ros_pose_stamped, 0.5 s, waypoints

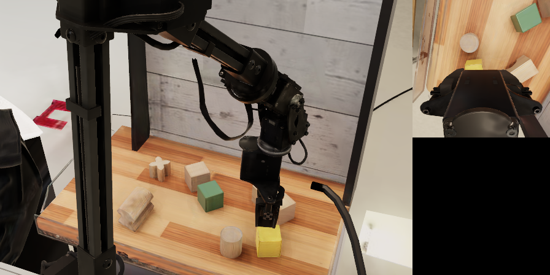R 254 -78 67, 0 4 -100, 96 28 1, 46. Camera -234 -191 541, 75 29 -60, 37 -93 0
pose: {position: {x: 0.2538, y: -0.0785, z: 0.0670}, orientation: {x: -0.600, y: -0.800, z: -0.016, w: 0.012}}
gripper: {position: 0.0459}

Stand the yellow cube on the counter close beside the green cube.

pose: {position: {x: 0.2469, y: -0.0863, z: 0.0537}, orientation: {x: -0.563, y: -0.827, z: -0.004, w: 0.002}}
gripper: {position: 0.0465}
